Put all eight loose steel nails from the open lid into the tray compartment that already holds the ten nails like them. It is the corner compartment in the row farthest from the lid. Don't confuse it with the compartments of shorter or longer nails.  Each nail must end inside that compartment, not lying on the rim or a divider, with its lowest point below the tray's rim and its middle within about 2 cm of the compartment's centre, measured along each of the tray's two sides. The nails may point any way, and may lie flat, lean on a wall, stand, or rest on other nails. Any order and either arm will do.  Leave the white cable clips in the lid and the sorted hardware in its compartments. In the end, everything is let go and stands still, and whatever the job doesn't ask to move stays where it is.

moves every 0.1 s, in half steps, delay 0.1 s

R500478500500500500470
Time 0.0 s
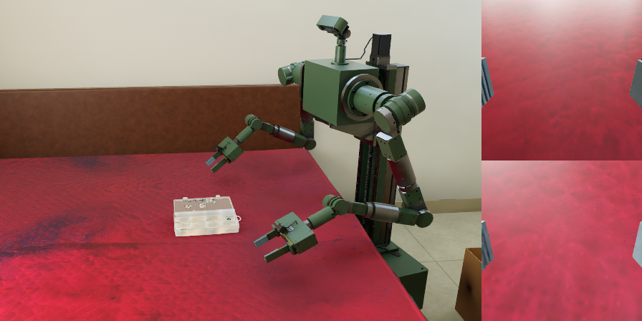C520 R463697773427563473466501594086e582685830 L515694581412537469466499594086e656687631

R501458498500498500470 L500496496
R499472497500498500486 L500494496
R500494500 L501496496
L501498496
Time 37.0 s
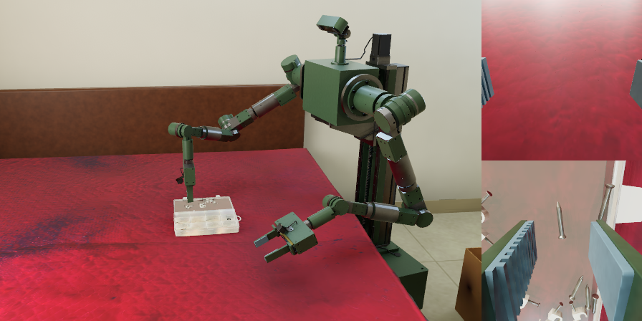C520 R445712716501600492484508598036e488661789 L515694581413537469466499594086e656687631

R487500506
R488498504
R488498504
R490500505e507504494
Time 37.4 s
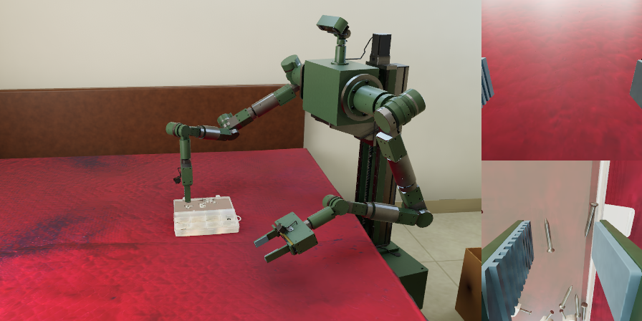C520 R442712717501600493484508598036e487660789 L515694581413537469466499594086e656687631

R492500505e507506494
R492500504
R493500502
R495500502
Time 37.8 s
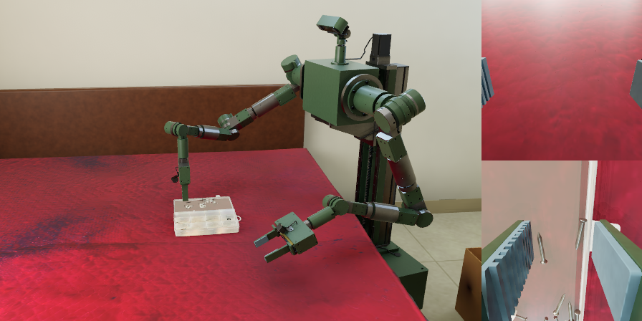C520 R440712719501600492484508598036e487660789 L515694581413537469466499594086e656687631

R494498504
R495498502
R493500502
R493500502e507506492
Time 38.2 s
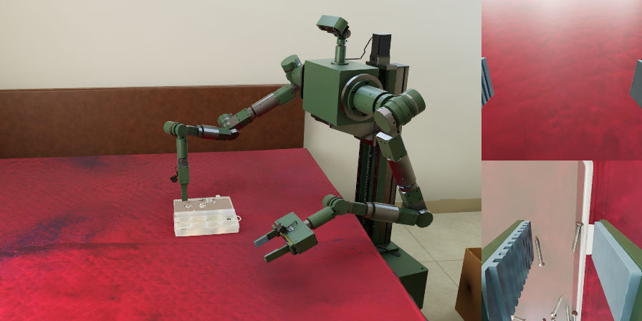C520 R439712719501600492484508598036e487659788 L515694581413537469466499594086e656687631

R495500502e507506492
R496500500
R497500503500500500510
R495498502500500500510
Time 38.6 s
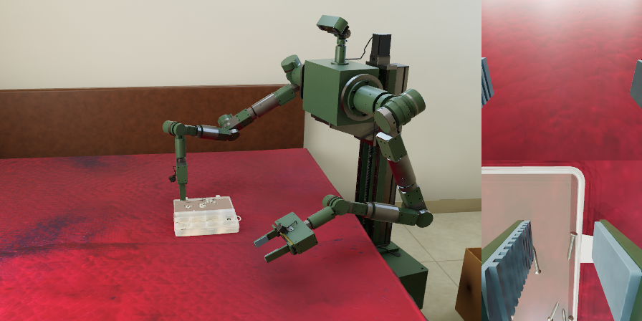C520 R437711719501600492484508598044e487660788 L515694581413537469466499594086e656687631

R495498502
R497498503
hold
Re507506494
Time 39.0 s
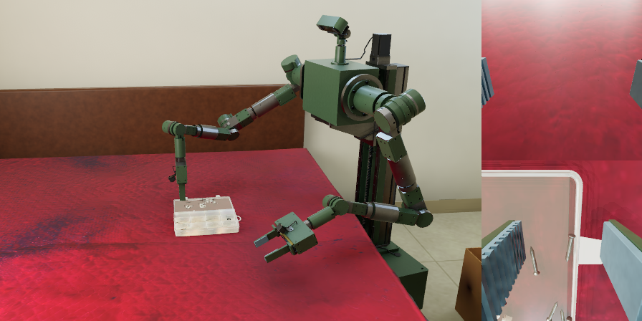C520 R437711720501600492484508598046e487659788 L515694581413537469466499594086e656687631

Re507506494
hold
hold
hold
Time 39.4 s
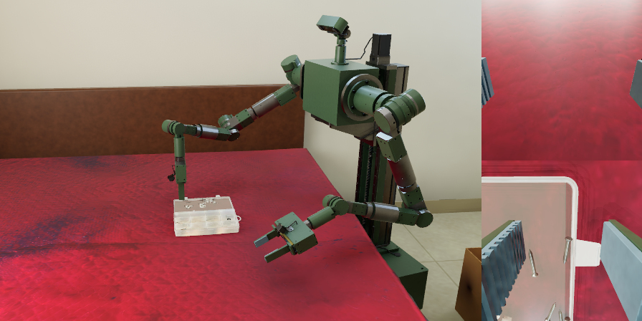C520 R436711720501600492484508598046e488660787 L515694581413537469466499594086e656687631

R501504498498500499460
R501506498496500500460
R500506500496500500471
R500506500498500499491
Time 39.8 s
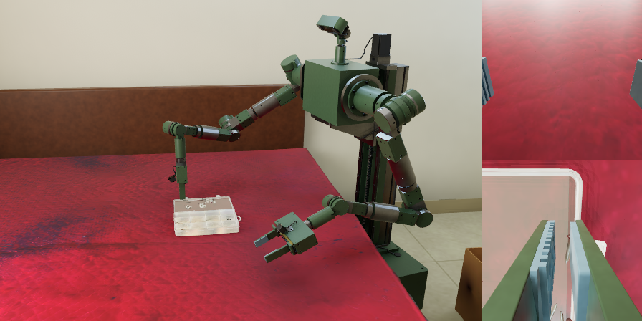C520 R437712720501600490484510598000e488661788 L515694581413537469466499594086e656687631

R498506499
R498506499
hold
hold
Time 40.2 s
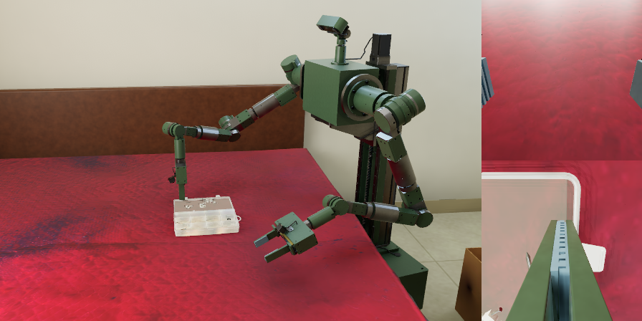C520 R436713720501599490484510598000e488661788 L515694581413537469466499594086e656687631

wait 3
R500502500
R501506498
R501508498
R500506500
hold
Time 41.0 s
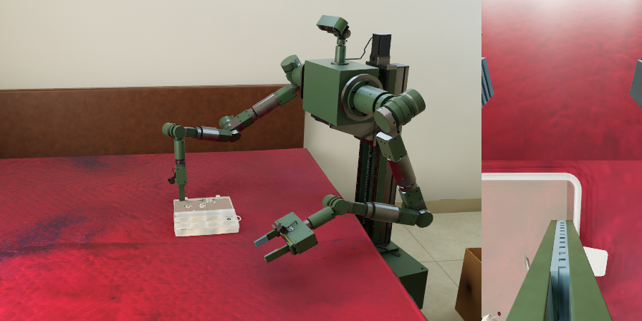C520 R436714720501599489484511598000e489661788 L515694581413537469466499594086e656687631

R507500494
R512500490
R512500490
R510500491
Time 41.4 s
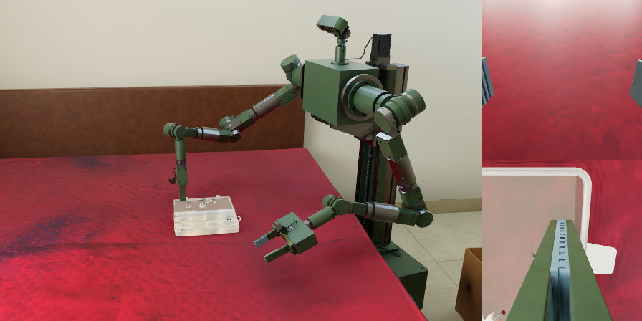C520 R437714718501599489484511598000e489662787 L515694581413537469466499594086e656687631

R512500492
R512500492e513510488
R507500494e511508489
R507500494
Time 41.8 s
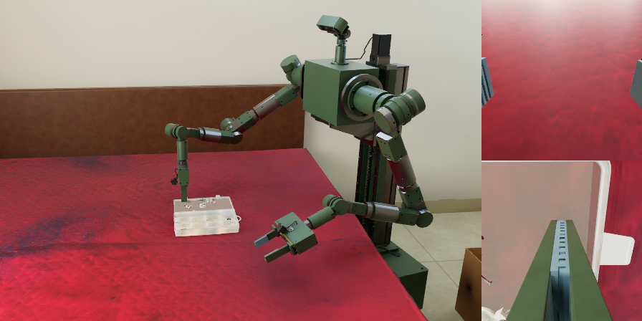C520 R439714716501599489484511598000e491663786 L515694581413537469466499594086e656687631

R506500496
R504492500
R501484503
R502488501500500500536
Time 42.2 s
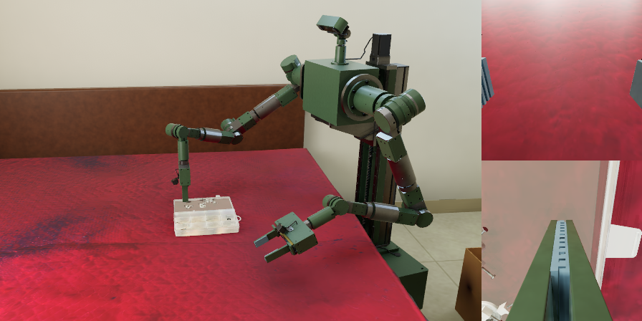C520 R441713716501599490484510598000e491663785 L515694581413537469466499594086e656687631

R504496501500500500536
R506498502502500501523
R506498502
R506498502
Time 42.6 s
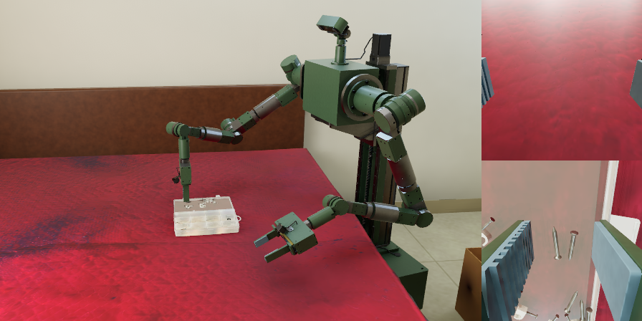C520 R442711716501599490483510598036e491663785 L515694581413537469466499594086e656687631

R506498502
R506498502502500501500
R506498502e507504492
R506498502503502499510e507504492
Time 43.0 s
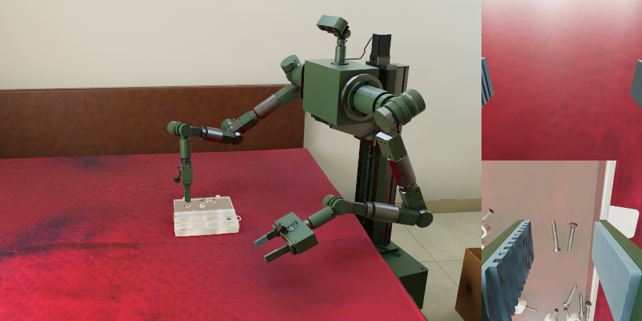C520 R443711717500600491484509598036e491664785 L515694581413537469466499594086e656687631

R504498501503502499510
hold
hold
hold
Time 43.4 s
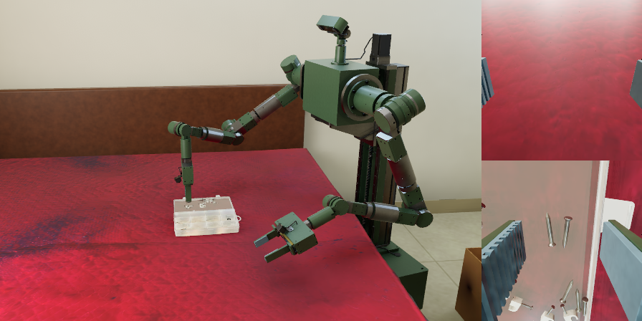C520 R443711717501600492484508598046e492664785 L515694581413537469466499594086e656687631

hold
R501504498500500500479
R501508496499500502479
R501510498500500500494
R500510500
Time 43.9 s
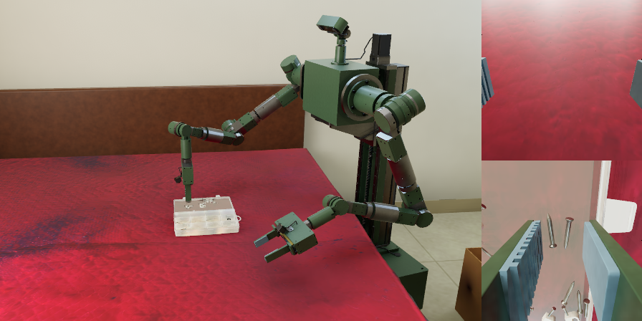C520 R443712717501600492484508598025e492664785 L515694581413537469466499594086e656687631

R500510500
R501512498
R501512498
R500510500
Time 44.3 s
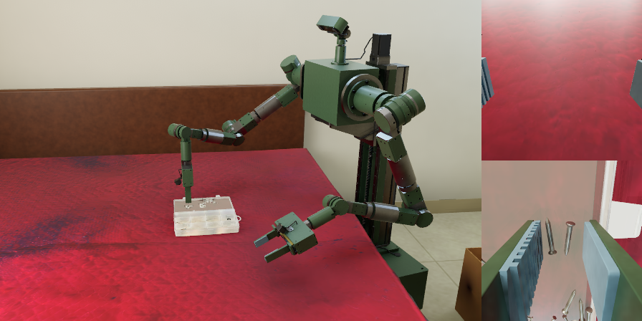C520 R443714717501600492485508599025e493665784 L515694581413537469466499594086e656687631

R500504500500498500475
R500502500500498500475
R500500500500500500492
R501500498499500502495
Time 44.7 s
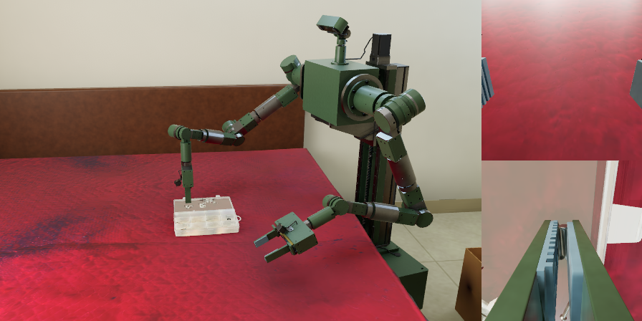C520 R443715717501600492484508598006e493665784 L515694581413537469466499594086e656687631

R500500500500500500495
R500500500500500500495
R499488502
R501478503
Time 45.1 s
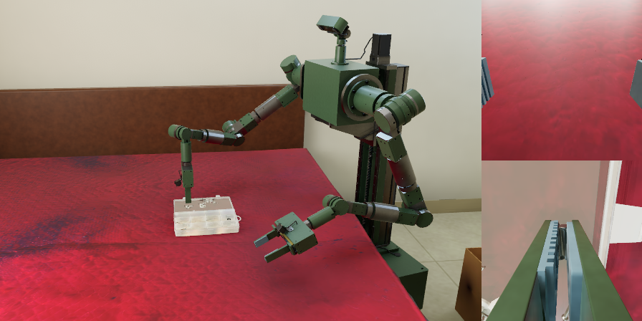C520 R443714716500600492483508598006e493664784 L515694581413537469466499594086e656687631

R509450503
R518422503
R520414503
R522416504
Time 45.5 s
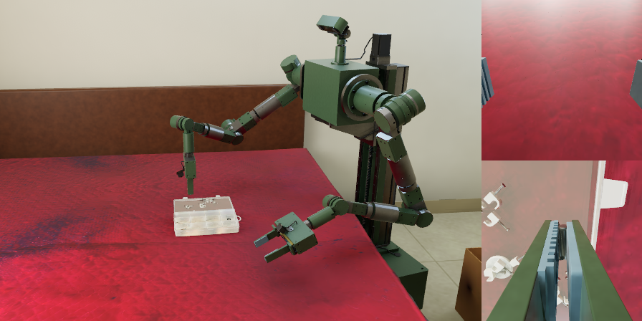C520 R447700717501600492483508598005e491663784 L515694581413537469466499594086e656687631

R512454502
R501490498
R500500500
hold
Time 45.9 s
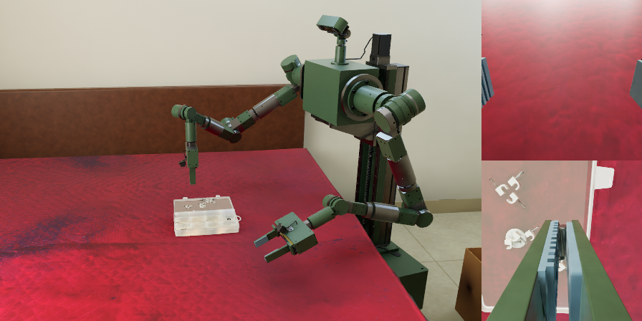C520 R449694718501600492483508598005e489661783 L515694581413537469466499594086e656687631

hold
R497502484498500499495e499498491
R491510437493500502495e501490464
R487520380489502507495e502480432
R487526339488502510495e505468408
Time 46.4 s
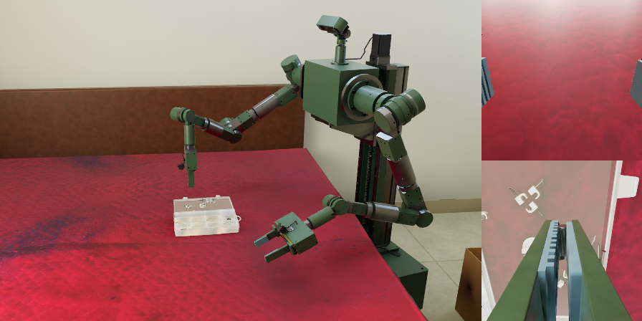C520 R447697704499599487485512598005e490658775 L515694581413537469466499594086e656687631

R491526317486500514495e509460395
R497522313487500517495e518454389
R502518328489500517495e523450393
R508512353489498517495e525456409
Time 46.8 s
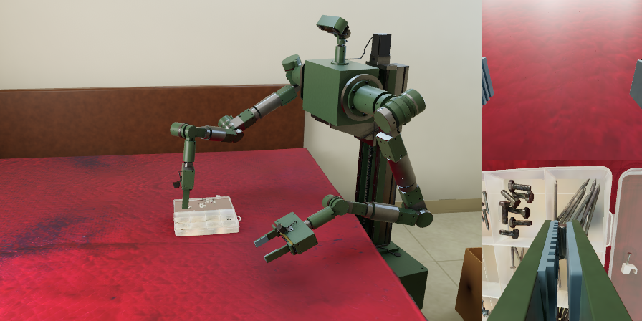C520 R445702666487597478484519597005e493650755 L515694581413537469466499594086e656687631

R508508392492498516495e523466432
R504504437497500509495e515478459
R502500477e506490483
R502498494
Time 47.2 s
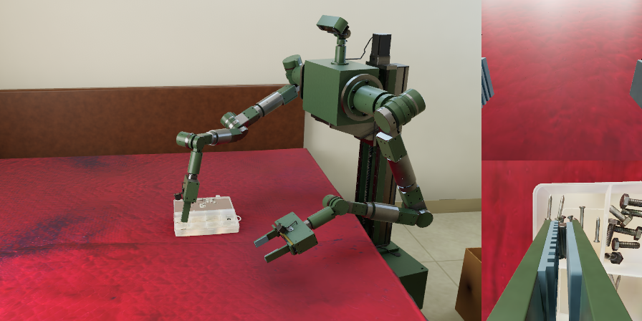C520 R447704651480595475482521596005e497645744 L515694581413537469466499594086e656687631

hold
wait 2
R498510499
R498520499
R500524500
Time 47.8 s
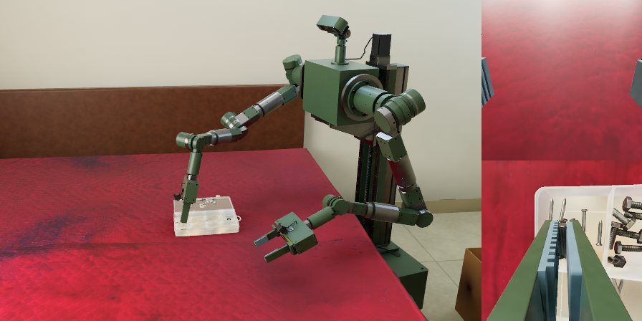C520 R446705651480595475482522596005e497645744 L515694581413537469466499594086e656687631

R500526500
R500526500
R502524501
R502514501500498500514e511510498
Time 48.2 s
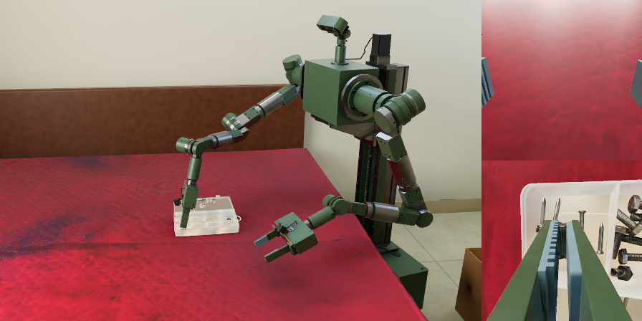C520 R446710651480595475483522596005e498646743 L515694581413537469466499594086e656687631

R500504500500498500507e510508497
hold
hold
hold
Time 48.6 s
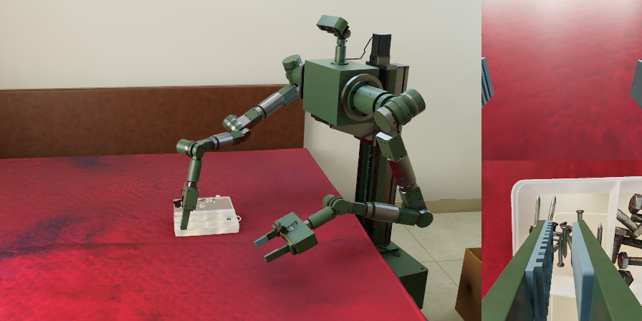C520 R446711651480595475482521596012e499646743 L515694581413537469466499594086e656687631

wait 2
R501474498
R501448498
R498426499499500502534
R500416500500502500534
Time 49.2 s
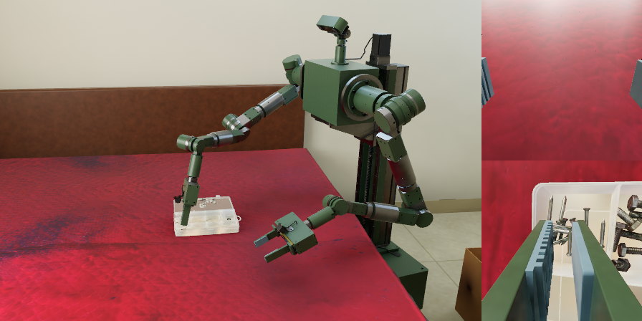C520 R447702651480595475481521596028e498645743 L515694581413537469466499594086e656687631

R497452501500502500518
R497488501
hold
hold
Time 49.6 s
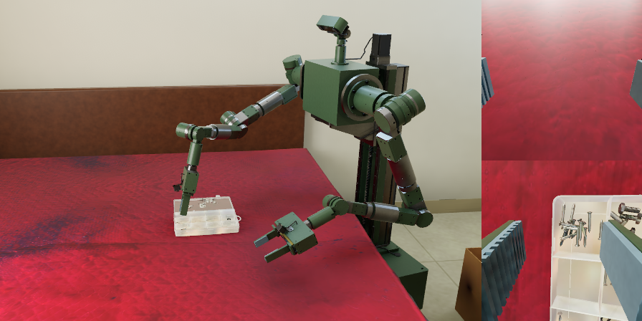C520 R446695650480594474482522596046e496643744 L515694581413537469466499594086e656687631

hold
R497504514e496506511
R490512550500502494500e483522541
R483524596502504488500e472538575
R486534640507504486500e466552609
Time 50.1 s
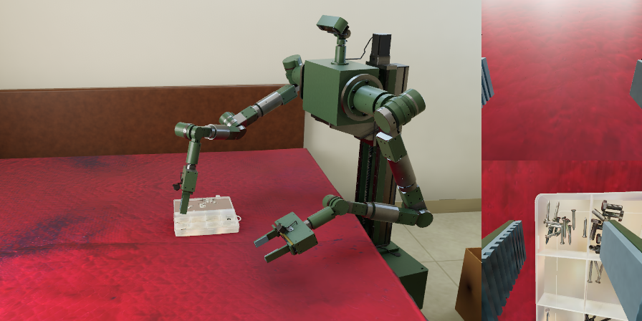C520 R445697661483595475484522596046e493648753 L515694581413537469466499594086e656687631

R499544675510502485500e469558634
R516548692513500483500e478560650
R533548692516498485500e490550648
R546540675516496487500e501538635
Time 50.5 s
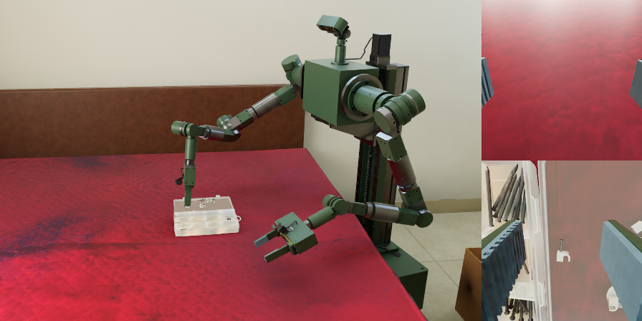C520 R448706699495599484485515598046e488658779 L515694581413537469466499594086e656687631

R545530643515496489500e506526609
R529518588509498493500e504512563
R511508534e504504525
R500502506
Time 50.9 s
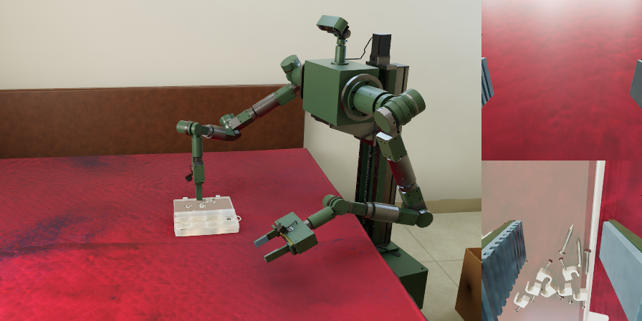C520 R454710720501600491484509598046e489663797 L515694581413537469466499594086e656687631

R500500500
hold
hold
R501504498500500500460
R501508498500500500460
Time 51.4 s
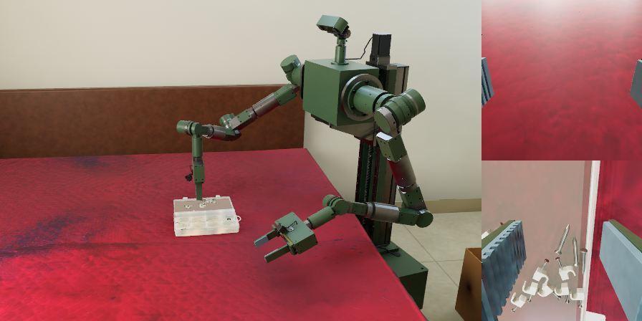C520 R454711720501600491484509598029e489663797 L515694581413537469466499594086e656687631

R500510500500500500471
R500508500500500500491
R501510498
R501514498
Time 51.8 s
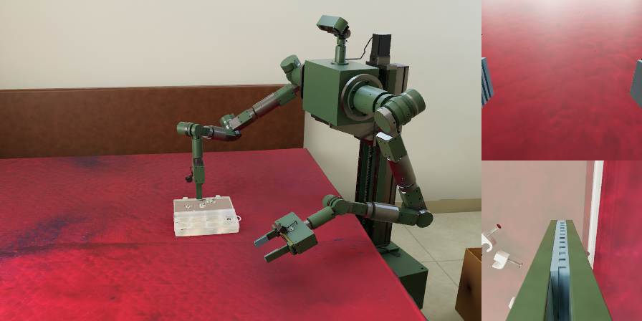C520 R454713720501600491485509598000e489664797 L515694581413537469466499594086e656687631

R500510500
hold
R497500490
R494498483
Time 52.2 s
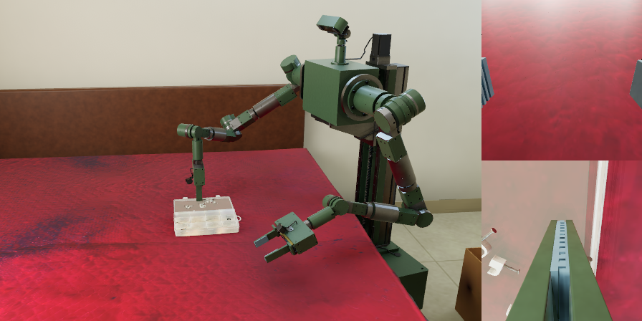C520 R454714719501600491485509598000e490664796 L515694581413537469466499594086e656687631

R491498479
R491498479e502500471
R494498487e504502478
R499500491
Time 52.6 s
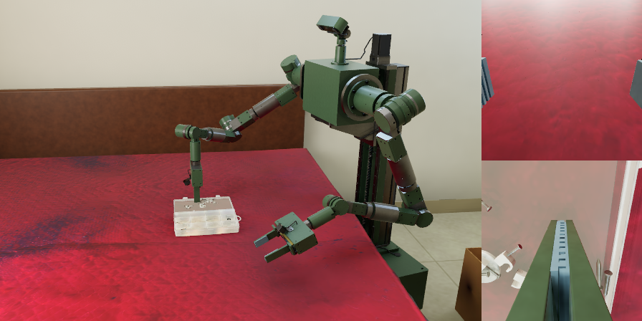C520 R453713715501600491485509598000e490663793 L515694581413537469466499594086e656687631

R499490497
R500480500
R504488508500500500536
R506498513500500500536
